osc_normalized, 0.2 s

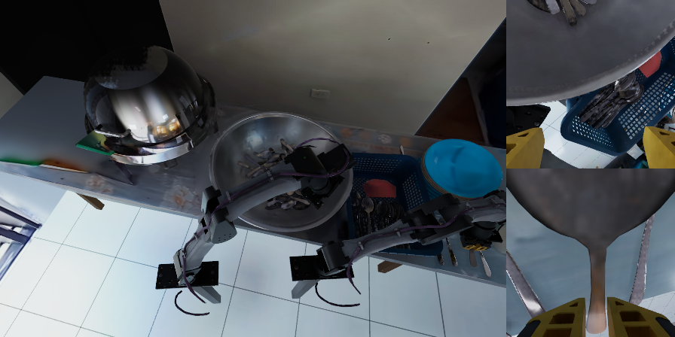R 34 -757 45, -31 -18 -93, -26 -93 27, 10. L 172 -231 253, 19 -40 -90, 60 -68 42, 63. Camera -185 -3 961, 54 -1 -84, -5 -100 -2

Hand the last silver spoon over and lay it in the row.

[0.001, 0.005, -0.040, 0.004, 0.000, -0.002, 1.00, 0.000, 0.003, 0.005, -0.002, -0.008, 0.006, -0.37]
